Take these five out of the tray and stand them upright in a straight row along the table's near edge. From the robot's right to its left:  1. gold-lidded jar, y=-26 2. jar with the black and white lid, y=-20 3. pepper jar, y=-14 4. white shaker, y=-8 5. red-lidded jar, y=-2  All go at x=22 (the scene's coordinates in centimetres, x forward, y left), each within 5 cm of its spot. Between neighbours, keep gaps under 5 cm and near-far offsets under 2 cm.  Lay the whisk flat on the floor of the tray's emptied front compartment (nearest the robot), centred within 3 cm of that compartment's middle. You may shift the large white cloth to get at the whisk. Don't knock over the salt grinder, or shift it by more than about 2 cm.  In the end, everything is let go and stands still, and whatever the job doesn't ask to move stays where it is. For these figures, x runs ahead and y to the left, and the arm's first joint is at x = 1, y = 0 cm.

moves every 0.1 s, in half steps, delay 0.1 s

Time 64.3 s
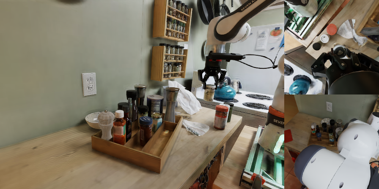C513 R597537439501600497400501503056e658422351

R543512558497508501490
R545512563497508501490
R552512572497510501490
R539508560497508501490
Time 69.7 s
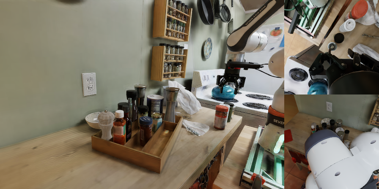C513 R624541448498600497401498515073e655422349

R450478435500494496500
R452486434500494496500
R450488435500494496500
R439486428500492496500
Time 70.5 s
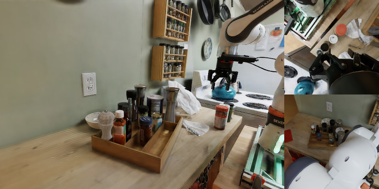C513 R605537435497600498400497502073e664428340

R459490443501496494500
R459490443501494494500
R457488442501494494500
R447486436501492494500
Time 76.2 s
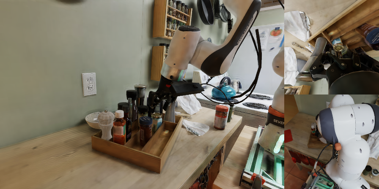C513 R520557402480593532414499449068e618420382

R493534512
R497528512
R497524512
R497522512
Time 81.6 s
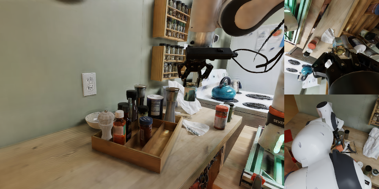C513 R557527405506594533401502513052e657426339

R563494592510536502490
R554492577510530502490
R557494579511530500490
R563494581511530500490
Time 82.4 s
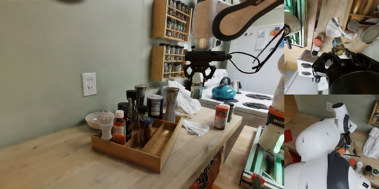C513 R572529424515595528408503539052e653427337

R576500587513526499490
R564498575513522499490
R565500578513522501490
R566504580514522502490
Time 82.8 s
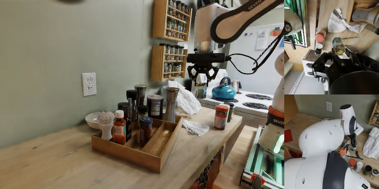C513 R580530430519595526412504548052e650427336

R574506586514524502490
R564506575514520502490
R565506576513520499490
R566508579513520499490
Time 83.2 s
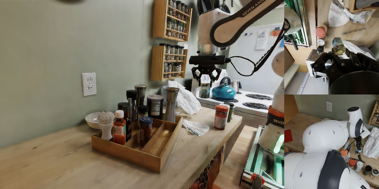C513 R591532439521594525418503558052e646426336

R573510584512522498490
R560510574511520500490
R562512574509520499490
R564514575509520499490
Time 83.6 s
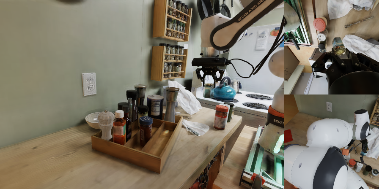C513 R600534447524594524425503566052e641425338

R573514584509524499490
R559512571509520499490
R561512572509520499490
R561512576509522499490
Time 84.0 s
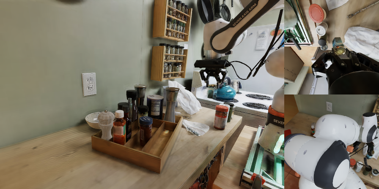C513 R608536453526594521430503572052e637423342

R569512584510524498490
R555508574509520499490
R558512573507520499490
R562514574507522499490
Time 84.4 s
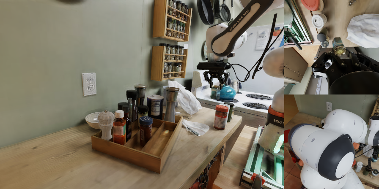C513 R617539460528594519438503578052e632421349

R571518578507526499490
R558514568507522499490
R561524555507518499490
R566532544507516499490
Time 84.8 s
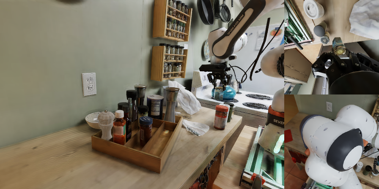C513 R626542467531594516447503585052e630419358

R577540538509516499490
R563532531509514499490
R560540513508508501490
R557548494508504501490
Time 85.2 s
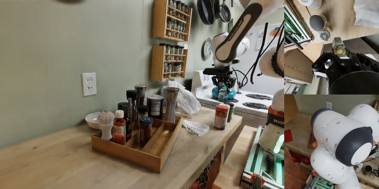C513 R636547469532594513453504588052e629418365

R563554479509502499490
R554544482509502499490
R542546483509500499490
R529544488509500499490
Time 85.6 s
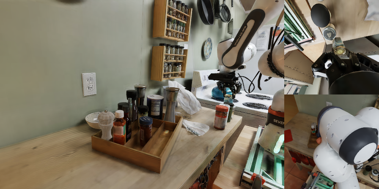C513 R644554465532594513453504588052e629417369

R521544492509500499490
R517542492508500501490
R511536496508500501490
R504530500508500501490
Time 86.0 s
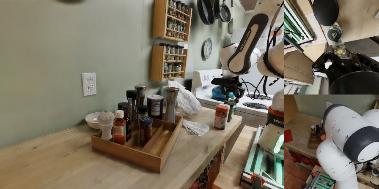C513 R648561462533593514454504589052e629417374

R499526502507500503490e509498534
R496524505507500503490e512500533
R495522507507500503490
R494522508507500503490
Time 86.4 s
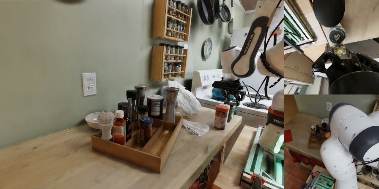C513 R648564461534593514454504589052e630417378

R493520510507500505490
R493514512507500505490
R491508516507498505490
R489506515507498505490
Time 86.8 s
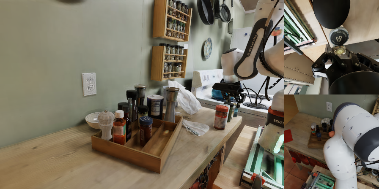C513 R649566461534593514454503589052e631417381

R488506512505498504490
R487506510505500504490
R487506510505500504490
R487506510505500504490
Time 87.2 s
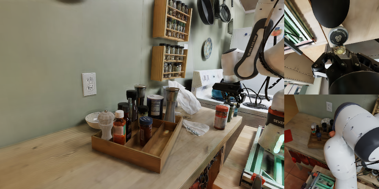C513 R649566461534593515454503589052e631417381

R488506508505498504490
R490506509505498504490
R490506509505498504490
R490506509505500504490
R490506509504500506490
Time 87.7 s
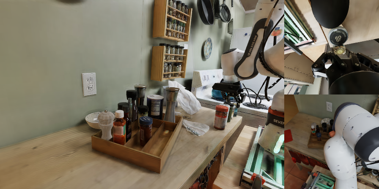C513 R649566461535593515454503589052e631417381

R490506509504500506490
R490506509504500506490
R490506509504500506490
R490506509504500506490
R491506507
R491506505
R493504501
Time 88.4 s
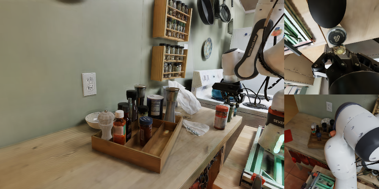C513 R648566463533593516454501589052e631417382

R494504499
R494504499
R494504499
R494504499
R494504498
R494504498
R494504498
R494504498500498500515
R494504498500498500515
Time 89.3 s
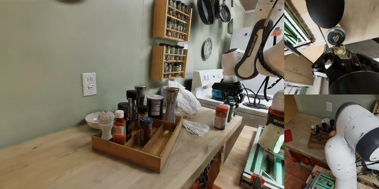C513 R648566463532593517454500589054e631417382

R497502497500498500515
R499500497500500500509
R494472499498500504500
R489446500497500507500
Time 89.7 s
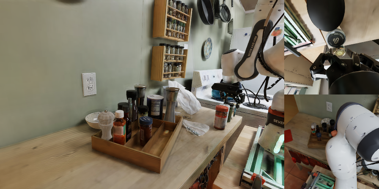C513 R646567463530594515454500589066e631417380

R475408498495498511500
R469374491493496512500
R449368482490502518500
R429374478489506526500
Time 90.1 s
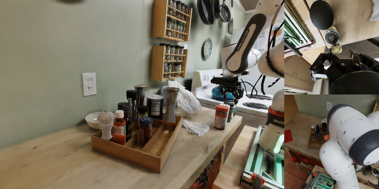C513 R641554464522597510457501590066e633417369

R412406471487514536500
R405438468483520540500
R401464466481524544500
R397478467480526546500
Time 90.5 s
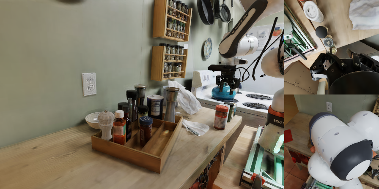C513 R628546461505600503468499595066e637418360

R422484473485518535500
R420488474489516526500
R412492473491518520500
R399494472492522518500
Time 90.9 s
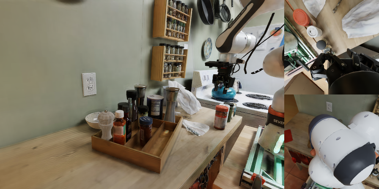C513 R619545460494600500477498597066e639418359

R391498471493526512500
R388500472494528508500
R387502473498528506500
R410500481498522506500
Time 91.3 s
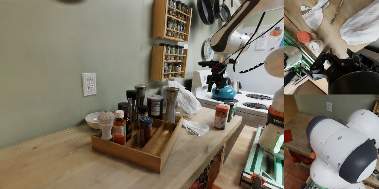C513 R605546456491600499490500599066e638418360

R412504482499524506500
R409506483499526506500
R399510483499530506500
R414508483498524504500
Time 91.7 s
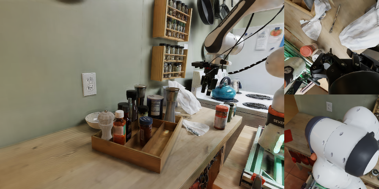C513 R593548454490600501502499600066e636417362

R413512484498524504500
R410518487498526506500
R401524488498530506500
R416520488498524506500
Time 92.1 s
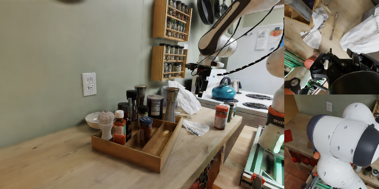C513 R582551452491600503514499599066e633417366

R420524489498524506500
R429524493498522506500
R433524495498522506500
R441522496498518504500
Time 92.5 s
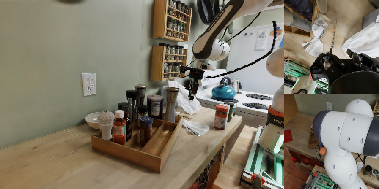C513 R572555450490599503525499597066e629417373

R450518500499516502500
R468510504499510502500
R476508505499510502500
R480506507500508500500
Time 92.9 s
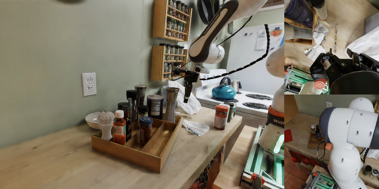C513 R566558449489599503531501595066e627417378

R481504505500508500500
R479504504500508500500
R479504504500506500500
R481506505502506501500
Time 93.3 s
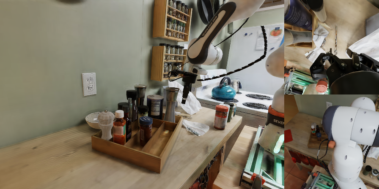C513 R563560450489599503535501594066e626418381

R485504504
R490500502
R494496504
R496494505
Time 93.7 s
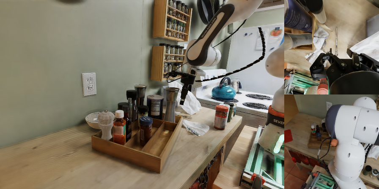C513 R562561450489599503536501593066e625418384

R498492504
R498492504
R498492504
R498492504
R498492504
R499492502
R499492502
R500494500
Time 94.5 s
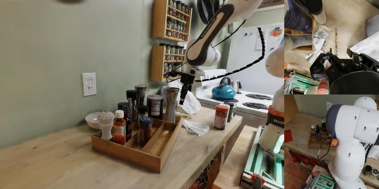C513 R561561450489599504536501593066e625418384

R502494501
R502494501
R502494501
R502496501
R502496501
R503496499
R503496499
R503496499
R503496499
R503496499
R503496499
R503496499
R503496499
R503496499
R500516500500500500484
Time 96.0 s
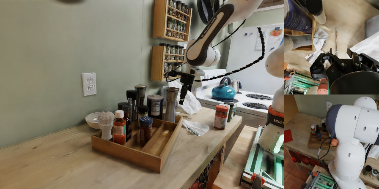C513 R561560450489599504536500593066e625418384

R496536500500498500484
R491562501500496500470
R489582500498494499480
R489584495496494500484
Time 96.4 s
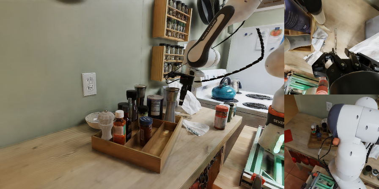C513 R561564451490599506535497594044e624419388

R487582494494498504490
R487570501494500504500
R486558503496500505500
R483550504e471524553
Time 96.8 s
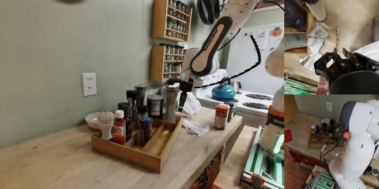C513 R561573451490599505534498594033e622421398

R482540501e467522536
R483536499
R484534497
R489534500
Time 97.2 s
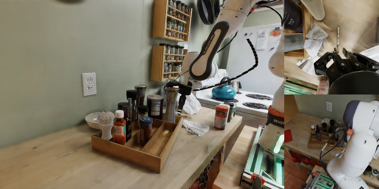C513 R559576451489599505534499594033e620423403

R493536501
R495534502e466518518
R495528502e470514513
R493522501
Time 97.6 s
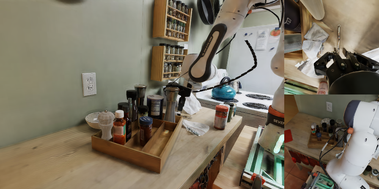C513 R559579451489599504535500594033e618424404

R493518501
R497516503
R498518504
R499518502
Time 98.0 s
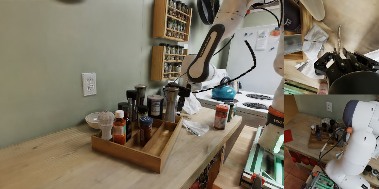C513 R558579451489599504535500594033e617425404

R497518501
R497518501
R497518501
R499518502
R499518502498498499466
R497516501498498499466
R497514501498498499469
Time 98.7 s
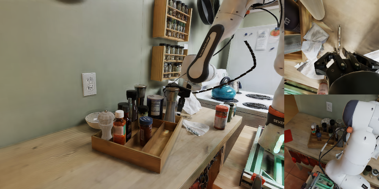C513 R559580451489599504534500594022e616425404

R497512501498498499478
R500510500500498500487
R500510500500498500494
R500510500500498500494
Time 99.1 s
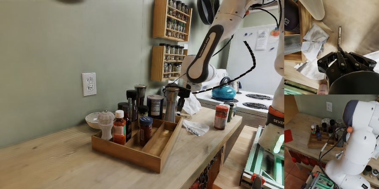C513 R558580451489599504534500594006e616425404

R500510500498498499494
R500510500
R500510500
R500510500
R500510500
R500510500
R501510498
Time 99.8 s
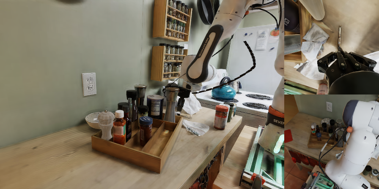C513 R558580451489599504534500594006e616425404

R501510498
R502510496
R503510497
R503510497
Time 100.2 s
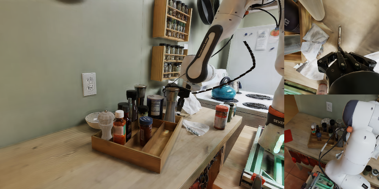C513 R558580451489599504533500594006e616425404

R503510497
R503510497
R507486499
R513460499
R526432500498492499494
R539404501500484500494
R555390499501468498494
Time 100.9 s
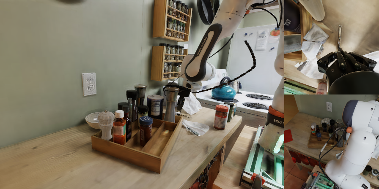C513 R559575453488599502529502596006e619423399

R568390494503458497494
R578398481503450497494
R582406472503446497494
R581414463502444496494
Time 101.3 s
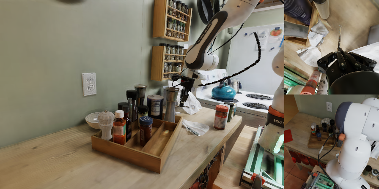C513 R564563453487599500508501600006e626419389

R578418460502444496494
R570424454502444496494
R562428446503444499494
R553436438503444499494
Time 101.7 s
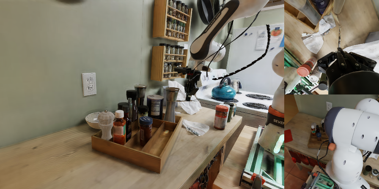C513 R572554450488599496478501598006e633417377

R547440431503444499494
R540446426503446499494
R535450424503446499494
R529456423503446497494
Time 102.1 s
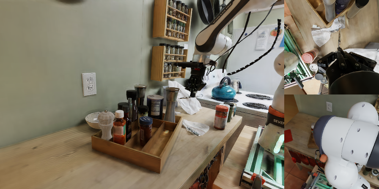C513 R575546441489599493448500586006e641417366

R524460423503444497494
R512466416503456497494
R504472410504468495494
R495476406504476495494
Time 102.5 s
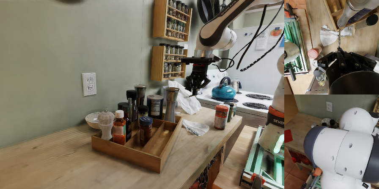C513 R572542431490599491432500573006e646418360

R502482425504486495494
R492488427503490497494
R483494428502494496494
R471498420502494496494
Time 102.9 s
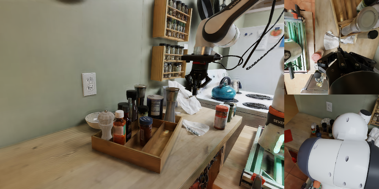C513 R567540419491599490424499565006e651419356

R480500435502496494494
R475500437502496494494
R470500439504496495494
R457500434503494497494
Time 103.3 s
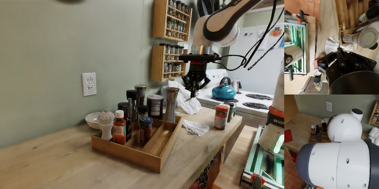C513 R561541409492599490420500560006e652419356

R464500447
R457502447503496497494
R452506449503496497494
R443508441503494499494
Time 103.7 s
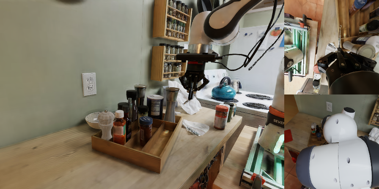C513 R555540401493599490417500555006e651419357

R451508453
R450510450501496498494
R445512450502496496494
R438514443503494499494
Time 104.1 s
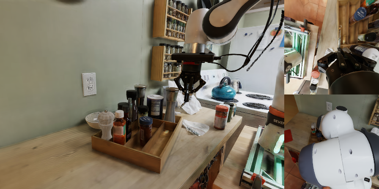C513 R548541392494599489413500550006e648418359

R448512454e454496511
R445520455503498499494
R442528458503498497494
R434534456503496497494
